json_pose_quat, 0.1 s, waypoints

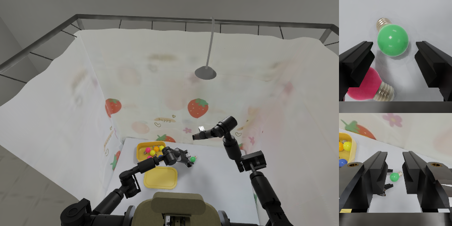R 536 -134 320, 49 13 -86, 25 -97 -1, 19. L 516 -113 36, 25 -53 -81, -95 -28 -11, 53. Camera -85 19 1225, 67 4 -74, 5 -100 0
{"right": {"position": [0.536, -0.134, 0.320], "rotation": [0.036, -0.957, -0.123, -0.261], "gripper": 0.019}, "left": {"position": [0.516, -0.113, 0.036], "rotation": [0.141, 0.750, -0.584, 0.276], "gripper": 0.053}}

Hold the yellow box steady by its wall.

{"right": {"position": [0.536, -0.133, 0.323], "rotation": [0.038, -0.956, -0.126, -0.262], "gripper": 0.021}, "left": {"position": [0.513, -0.106, 0.089], "rotation": [0.142, 0.748, -0.585, 0.280], "gripper": 0.055}}
